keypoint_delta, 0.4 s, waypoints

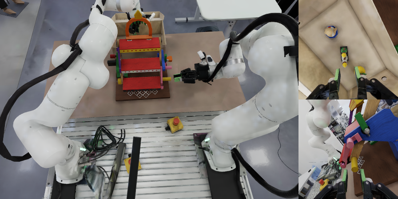R 139 819 519, -98 14 -10, -2 50 87, 32. L -92 826 859, 4 100 -4, -41 -2 -91, 34. Camera 939, -1 90 43, 100 1 0

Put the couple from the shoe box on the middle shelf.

R500500500500502504500498496 L510511500488500503496499509
